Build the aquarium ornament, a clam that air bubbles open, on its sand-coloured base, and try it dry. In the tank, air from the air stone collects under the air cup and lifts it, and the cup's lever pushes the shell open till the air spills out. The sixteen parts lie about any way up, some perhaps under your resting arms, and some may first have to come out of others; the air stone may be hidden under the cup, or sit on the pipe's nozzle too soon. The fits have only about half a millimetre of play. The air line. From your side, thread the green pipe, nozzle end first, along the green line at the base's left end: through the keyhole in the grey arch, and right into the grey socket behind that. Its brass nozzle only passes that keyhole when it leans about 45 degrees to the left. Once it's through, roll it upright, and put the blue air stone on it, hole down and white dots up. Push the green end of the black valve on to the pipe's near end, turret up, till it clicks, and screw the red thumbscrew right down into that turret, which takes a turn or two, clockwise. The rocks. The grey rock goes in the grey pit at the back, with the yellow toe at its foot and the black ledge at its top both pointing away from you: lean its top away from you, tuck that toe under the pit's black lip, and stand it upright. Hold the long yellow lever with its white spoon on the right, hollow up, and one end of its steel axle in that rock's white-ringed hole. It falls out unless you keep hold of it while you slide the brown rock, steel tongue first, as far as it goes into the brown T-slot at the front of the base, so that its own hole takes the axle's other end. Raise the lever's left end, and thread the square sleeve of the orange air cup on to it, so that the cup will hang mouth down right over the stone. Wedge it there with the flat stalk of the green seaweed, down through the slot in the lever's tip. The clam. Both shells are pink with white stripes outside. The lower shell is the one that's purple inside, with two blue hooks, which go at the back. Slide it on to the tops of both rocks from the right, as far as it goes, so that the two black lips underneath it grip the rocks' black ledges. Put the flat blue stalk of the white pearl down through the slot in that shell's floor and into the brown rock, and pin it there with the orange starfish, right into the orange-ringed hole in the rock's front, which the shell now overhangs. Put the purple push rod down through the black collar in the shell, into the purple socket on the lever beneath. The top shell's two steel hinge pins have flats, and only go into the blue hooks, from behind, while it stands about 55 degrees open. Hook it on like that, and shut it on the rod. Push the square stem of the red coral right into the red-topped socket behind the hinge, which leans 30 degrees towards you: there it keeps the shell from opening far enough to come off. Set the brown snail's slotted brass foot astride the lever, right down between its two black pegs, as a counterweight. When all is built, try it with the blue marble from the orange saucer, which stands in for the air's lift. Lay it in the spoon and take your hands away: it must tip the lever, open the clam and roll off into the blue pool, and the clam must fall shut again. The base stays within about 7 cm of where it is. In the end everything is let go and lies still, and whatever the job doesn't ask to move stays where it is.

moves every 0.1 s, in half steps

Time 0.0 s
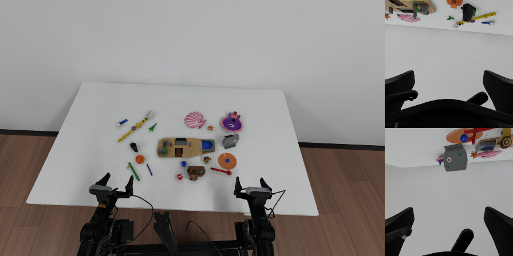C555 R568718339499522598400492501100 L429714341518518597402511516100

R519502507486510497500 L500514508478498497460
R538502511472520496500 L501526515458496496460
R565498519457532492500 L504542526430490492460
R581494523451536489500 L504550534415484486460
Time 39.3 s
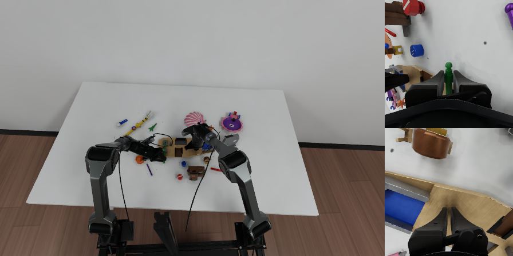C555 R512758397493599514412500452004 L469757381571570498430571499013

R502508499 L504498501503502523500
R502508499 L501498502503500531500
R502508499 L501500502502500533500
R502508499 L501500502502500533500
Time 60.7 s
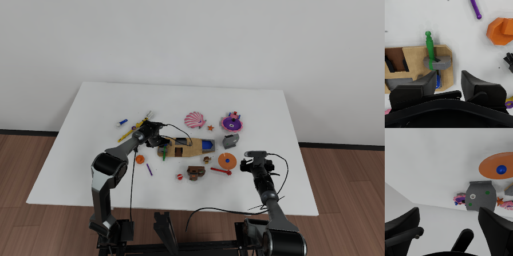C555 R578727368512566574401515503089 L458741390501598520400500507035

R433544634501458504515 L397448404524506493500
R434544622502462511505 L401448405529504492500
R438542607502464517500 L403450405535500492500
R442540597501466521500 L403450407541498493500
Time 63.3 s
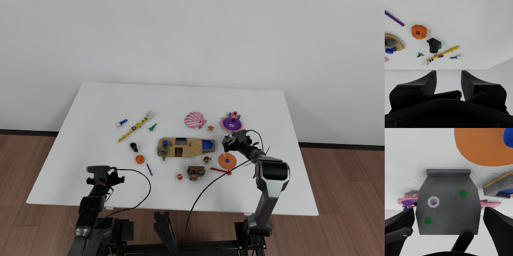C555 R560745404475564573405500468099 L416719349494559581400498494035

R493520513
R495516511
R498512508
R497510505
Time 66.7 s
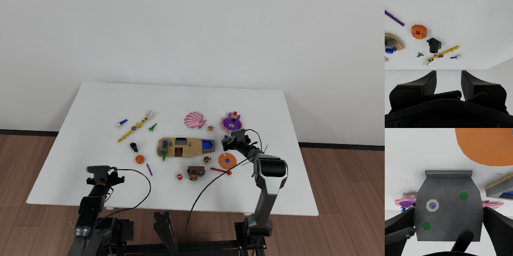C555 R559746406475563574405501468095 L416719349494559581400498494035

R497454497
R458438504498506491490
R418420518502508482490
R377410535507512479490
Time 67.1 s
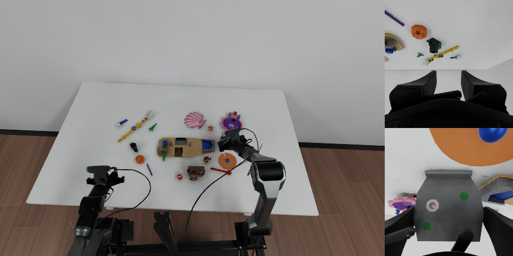C555 R552745404482571568405506469095 L416719349494559581400498494035

R360402545508514481490
R350406543505520487490
R336416535501522494490
R309430527497522505490
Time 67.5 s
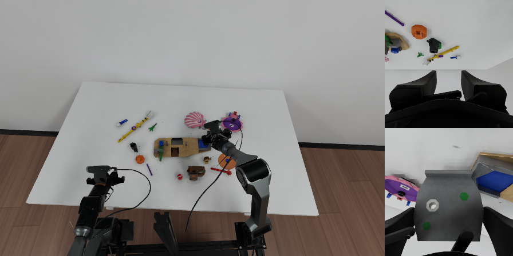C555 R533739409505575565405523480095 L416719349494559581400498494035

R292438521494522515490
R305456509490522518490
R343470502484528515490
R384476504484528515490
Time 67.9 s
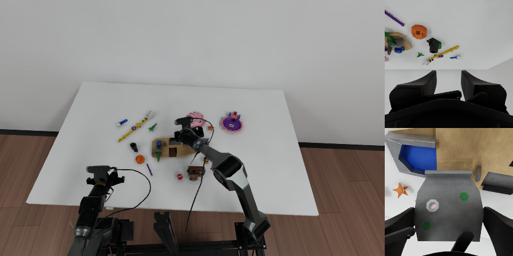C555 R502739411510581557402518491095 L416719349494559581400498494035

R404478504486524515490
R421490506492514519490
R420506500495504521490
R425500495501498523490
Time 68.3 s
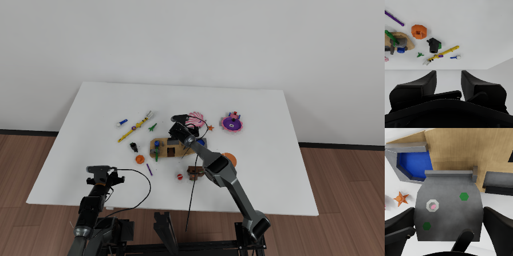C555 R499742413519585549402520502095 L416719349494559581400498494035

R433484495505496522490
R436484493505494522490
R438484494505494522490
R438484494505494522490
R438484494505494522490
R436482493505494522490
R438484494505494522490
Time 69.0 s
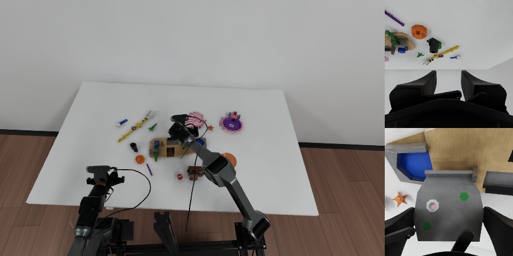C555 R499742413519585549402520502095 L416719349494559581400498494035

R458484496505496515490
R478486499504498507490
R496484501503500503490
R510482502502502499490
R510484502
R506470499507500506490
R503456497511498513490
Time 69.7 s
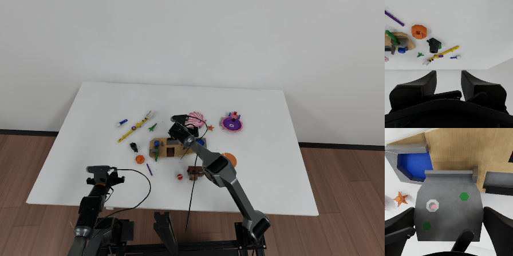C555 R499742412518585550402520502095 L416719349494559581400498494035

R504438493516494518490
R500418492521494523490
R495420497520494519490
R485424511520496519490
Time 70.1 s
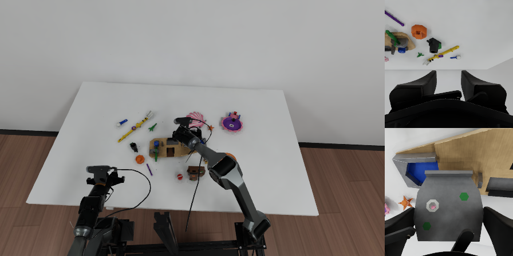C555 R502741408515585551401516502095 L416719349494559581400498494035

R483430519517496514490
R485434519516496512490
R488436518516496510490
R488436518516496510490
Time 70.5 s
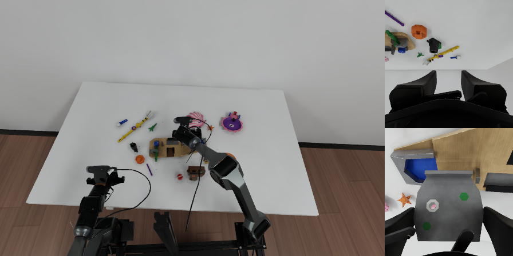C555 R501739408512584553401514501095 L416719349494559581400498494035

R488444516512498509490
R493464511509500506490
R496482507
R499494504
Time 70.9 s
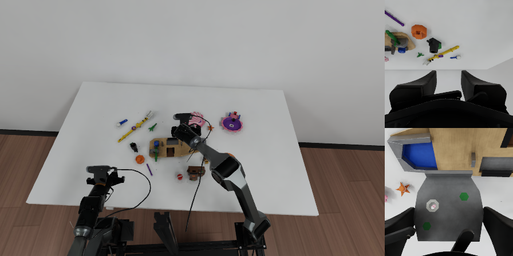C555 R500733410509581558401510501095 L416719349494559581400498494035

hold
hold
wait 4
L513510515485494484500
L526518529471488466500
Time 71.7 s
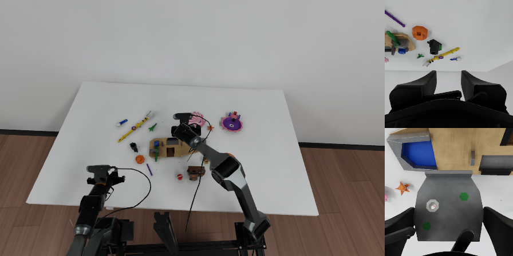C555 R500732410509581558400510501095 L417720350495562578400501493035

L544526549453472446500
L555532564443460435500
L563538572438446432500
L568542576436438433500
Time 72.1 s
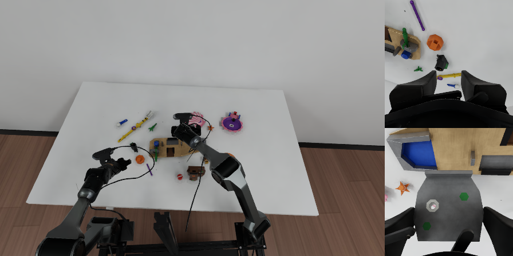C555 R500732410509581558400510501095 L423724359503581559407524472035

L570544576436430440500
L573548575437424444500
L575544575440420451500
L575544575441416455500
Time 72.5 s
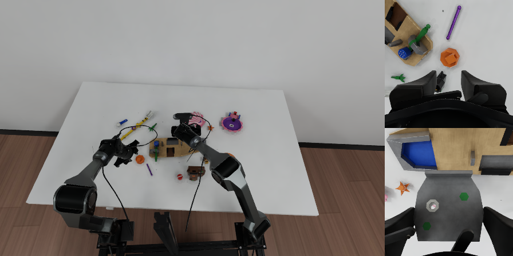C555 R500732411509581558400510501095 L435733374513595528443530424035

L575544573443416462500
L576544571444416466500
L569540564449424472500
L563534556454432477500
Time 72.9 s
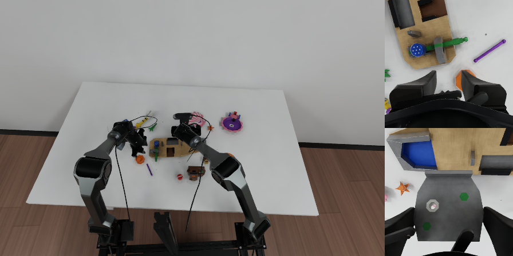C555 R500732411509581558400510501095 L446741388522597509489512401035

L549540534469454484500
L541550518481474492500
L526538504491490496500
L518520504497496497500
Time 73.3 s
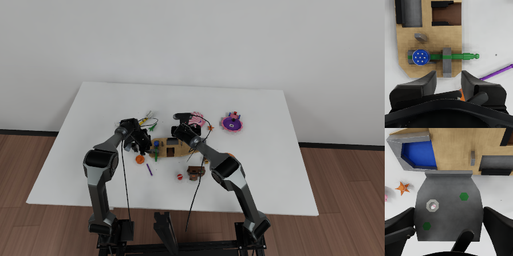C555 R500732411509581558400510501095 L450747390524597502504501400035

L511504505
L510502502
L510502500
L510502500
L508500500
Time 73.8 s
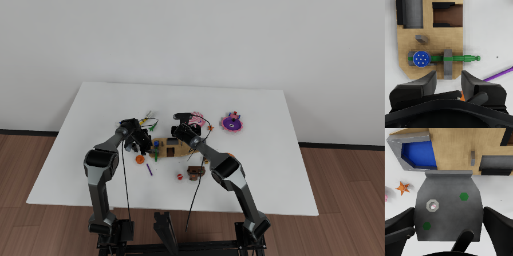C555 R500732411509581558400510501095 L451748391525597502505501400035

L506500501
hold
hold
hold
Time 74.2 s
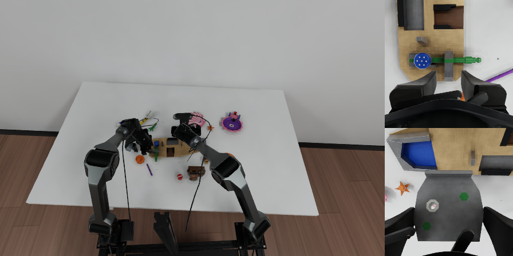C555 R500732411509581558400510501095 L452748391525597502505501400035

hold
L502510500
L504518499
L504522499
L503518497
L501518494
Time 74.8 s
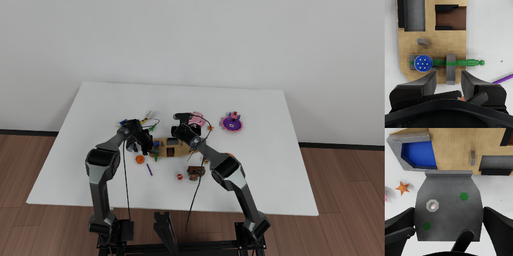C555 R500732411509581558400510501095 L452750392526597503506502400035

L502520492
L502522492
L502524492
L502520492
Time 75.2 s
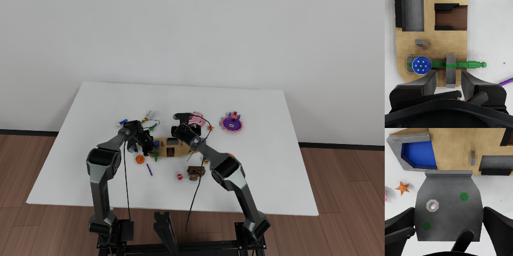C555 R500732411509581558400510501095 L453752392526597503506502400035

L500514492
L498510491
L498508491498504500465
L498508491498504500465
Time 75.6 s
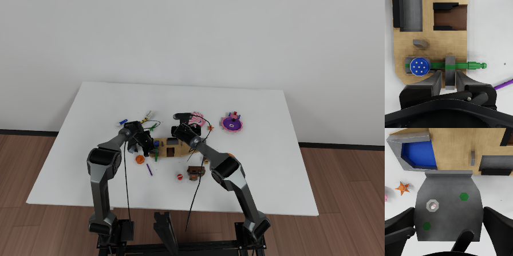C555 R500732411509581558400510501095 L453753392526597503506501400020

L497506493498502500480
L497504495498502501487
L497504495498502501487
L497504495498502500487
L499504498
L499504498
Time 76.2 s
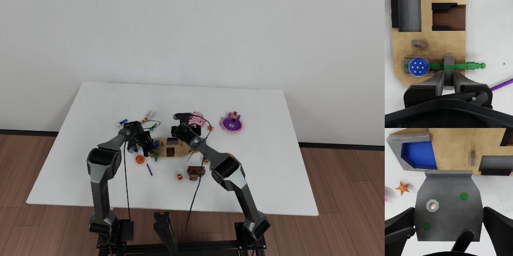C555 R500732411509581558400510501095 L453753391526596503505501400014

L499504498
L499504498
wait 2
L512502495500504502490
L525502491500506502490
L531502489500508502490
L540502487500508502490
L545502484500510502490
L544502486500510500490
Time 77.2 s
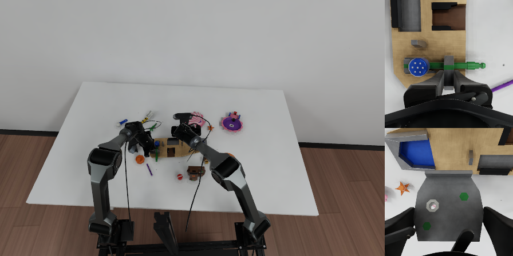C555 R500732411509581558400510501095 L454753391525597503505502400014

L545502484500510500490
L543502483500510500490
L545502484498510500490
L545502482498510500490
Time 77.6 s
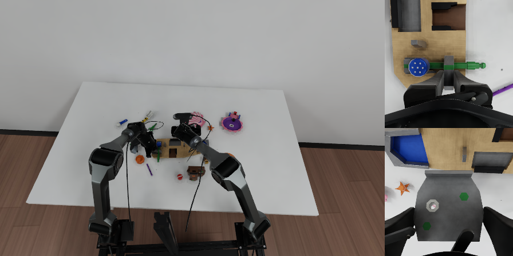C555 R500732411509581558400510501095 L457753390525597503502502400014

L543502483498510500490
L539502484498510500490
L534502485498508500490
L532502487498508500490
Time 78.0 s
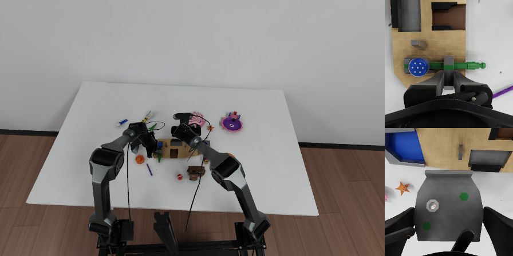C555 R500732411509581558400510501095 L458753390525597503501502400014

L532502487498508500490
L532502487498508500490
L532502487498508500490
L532502487498508500490
L532502487498508500490
L530502486498508500522
L530502486498508500522
L529500488498506500516
L515490499
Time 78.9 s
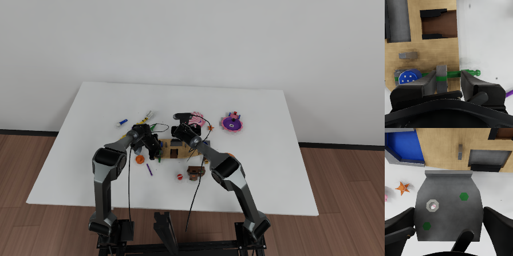C555 R500732411509581558400510501095 L462755388525597500496501400034

L505488503
L505488503
L505488503
L505490503
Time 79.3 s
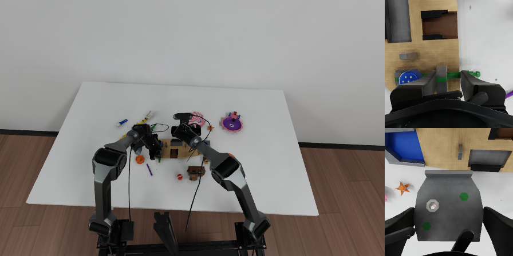C555 R500732411509581558400510501095 L462755387525597500497500400034

L503490503
L499492504
L499496504
L497498503
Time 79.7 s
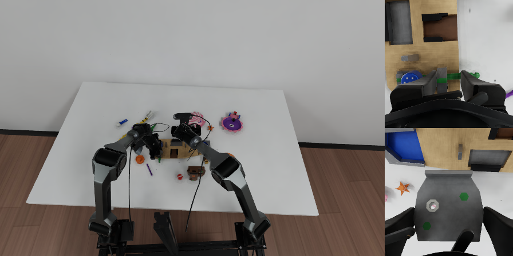C555 R500732411509581558400510501095 L463754387525597500497500400034

L497500503
L497500503
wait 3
L496498507500496500500
L493496513500494500500
L492496515500490500500
L492500508498492500465
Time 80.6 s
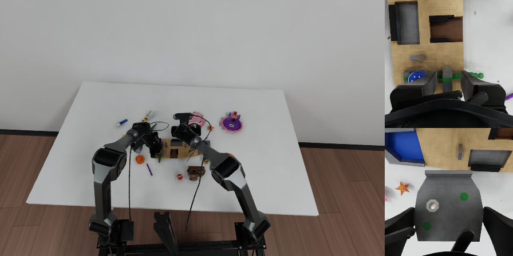C555 R500732411509581558400510501095 L463753389526597502499502400034

L491504502496496499465
L494506499496498501480
L494508499496498501487
L494508499498498501487
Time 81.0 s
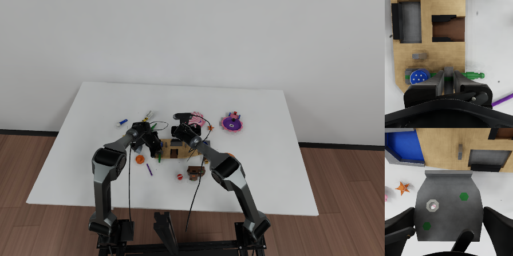C555 R500732411509581558400510501095 L463752390526597502501502400014

L494506499498500501487
L494506499
L494506499
L495506497
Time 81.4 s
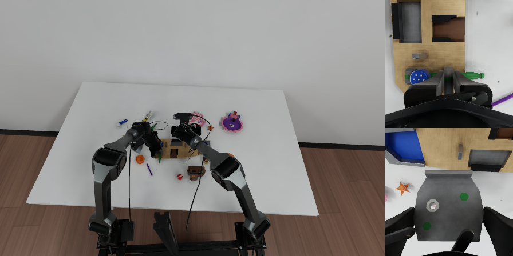C555 R500732411509581558400510501095 L463752390526597501501501400014

L495506497
L496506499
L496506499
L497506497
L496504499
L496504499
L496504499
L499504498
L499504498
L498504500
L498504500
L505498495
L514494491500504500490
L523494489
L530496486500506500490
L527496488500506500490
L532496485500508500490
L537494482500508500490
L541494481500510500490
L541494481500510498490
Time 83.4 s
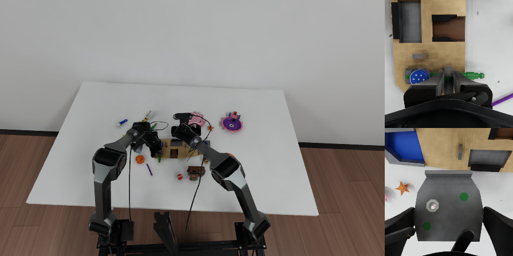C555 R500732411509581558400510501095 L463752390525597501502501400014

L537498484500510498490
L532502487500508498490
L529502488500508498490
L529502488500508498490
L529502488500508498490
L529502488500508498490
L529502488500508498490
L529502488500508498490
L529502488500508498490
L529502488500508498490
L529502488500508498490
L528496484500508498490
L527490482499510498490
L529488482499510498490
L531486483500508498490
L535488484500508498490
L539488484500508498490
L539488484500508498490
L539488484500508498490
L537488484500508498490
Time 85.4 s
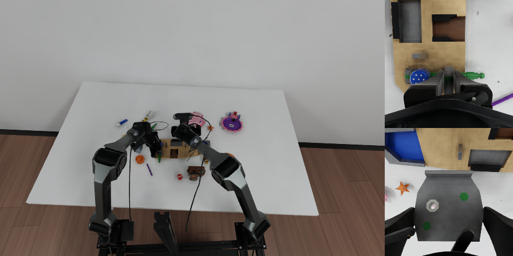C555 R500732411509581558400510501095 L463752390525597502502501400014

L537488484500510498490
L537488484500510498490
L539488484500510498490
L534488487501508496490
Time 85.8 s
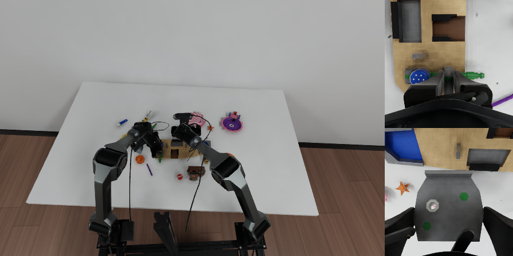C555 R500732411509581558400510501095 L464753389524597501502501400014

L531488489501508496490
L525490491501508496490
L520490492501506496490
L515490495503506497490
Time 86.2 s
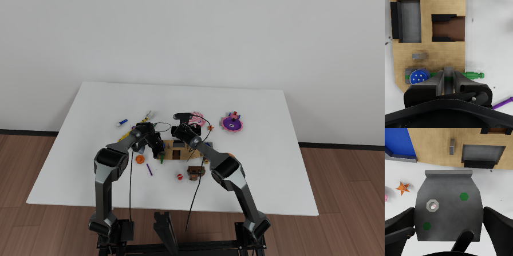C555 R500732411509581558400510501095 L466753388524597500500500400014

L511490498
L504490501
L499492504
L497492505
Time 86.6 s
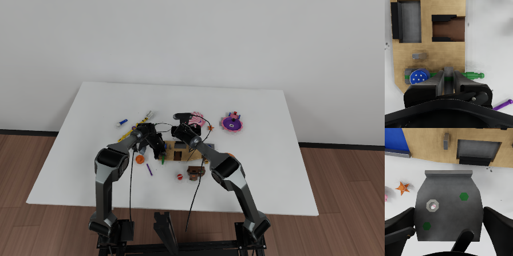C555 R500732411509581558400510501095 L468752387525597499497500400014

L497492505
L497492505
L492496508
L489500512
L487502511
L487504513
L487504513502498500522
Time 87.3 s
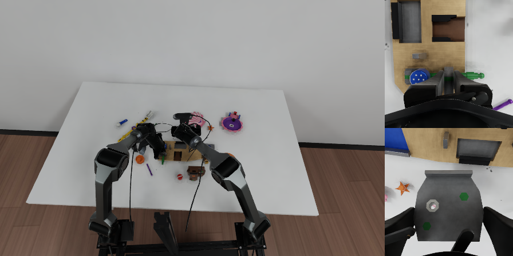C555 R500732411509581558400510501095 L468752387526597499497500400014

L487504513502496500522
L487504511502496500516
L487510511500492502500
L485512511498492501500
